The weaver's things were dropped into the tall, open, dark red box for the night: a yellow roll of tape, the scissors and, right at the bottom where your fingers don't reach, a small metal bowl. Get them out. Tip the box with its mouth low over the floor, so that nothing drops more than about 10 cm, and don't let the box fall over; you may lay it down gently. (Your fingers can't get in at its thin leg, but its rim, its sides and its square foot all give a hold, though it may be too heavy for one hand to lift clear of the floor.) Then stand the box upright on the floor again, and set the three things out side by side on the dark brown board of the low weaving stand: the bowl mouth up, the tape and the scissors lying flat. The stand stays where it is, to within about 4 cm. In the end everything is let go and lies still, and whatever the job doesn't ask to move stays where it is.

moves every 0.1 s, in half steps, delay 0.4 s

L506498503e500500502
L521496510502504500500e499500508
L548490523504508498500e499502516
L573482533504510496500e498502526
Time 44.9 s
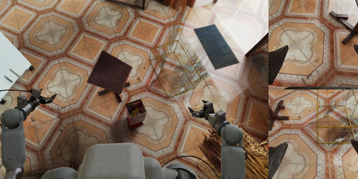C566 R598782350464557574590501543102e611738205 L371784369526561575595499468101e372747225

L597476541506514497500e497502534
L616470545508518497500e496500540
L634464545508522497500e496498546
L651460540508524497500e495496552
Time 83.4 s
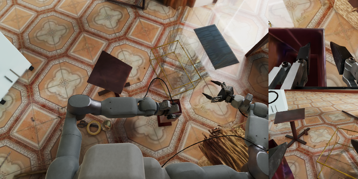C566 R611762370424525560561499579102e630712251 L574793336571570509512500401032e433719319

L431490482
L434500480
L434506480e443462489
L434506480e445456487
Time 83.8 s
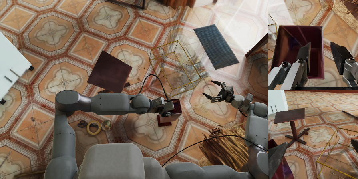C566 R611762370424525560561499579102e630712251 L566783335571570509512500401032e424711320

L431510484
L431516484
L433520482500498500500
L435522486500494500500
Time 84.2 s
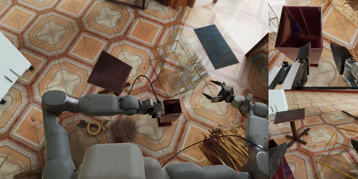C566 R611762370424525560561499579102e630712251 L550784333571569509512500401032e410705317

L439528482498494498500e452496473
L439532484498494500500e454498474
L437534488500492502500
L441532490500492500500
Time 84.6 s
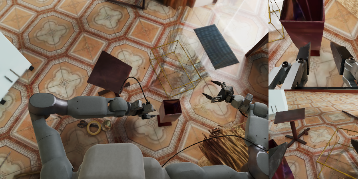C566 R611762370424525560561499579102e630712251 L537787333571570511514502401032e400703313

L441536485498494500500
L441536486498492500500
L443534489498492498500
L441536486498492498500
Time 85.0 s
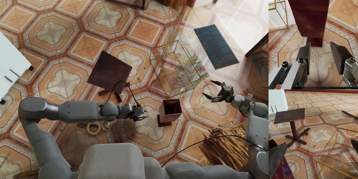C566 R611762370424525560561499579102e630712251 L525793333570570516520503402032e390703307

L439536488498492500505
L441536486498492500505
L443534489498492500500
L441536488498492500500
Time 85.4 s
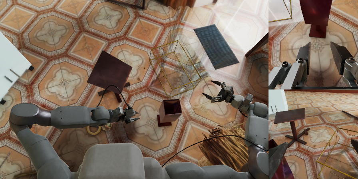C566 R611762370424525560561499579102e630712251 L510801332569569522527503404032e381705299

L441534490500492500500
L438536492500492500500
L440536492498490500500
L438538492498490500500
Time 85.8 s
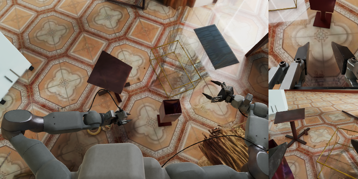C566 R611762370424525560561499579102e630712251 L499807332568569526532504405036e375706293

L438536492500492500500
L436538494500492500500
L438538494498492500500
L438538492498490500500
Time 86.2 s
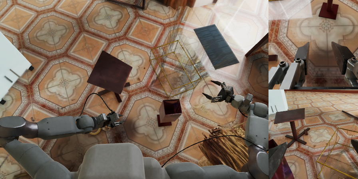C566 R611762370424525560561499579102e630712251 L487814331566569531538505408037e369706285

L438538494500490500500
L438538492498492502500
L436538494498492502500
L438536496500490500500
